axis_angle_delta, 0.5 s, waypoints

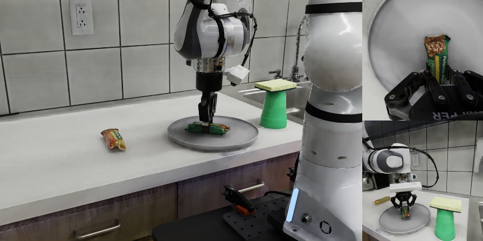R 444 2 24, 0 0 -100, -73 69 0, 32. Camera -455 546 402, 84 -43 -32, -45 -89 0

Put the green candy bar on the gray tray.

position: 0.0 0.0 0.0; rotation: 0.33 0.62 -0.71 0.7; gripper: 7.1
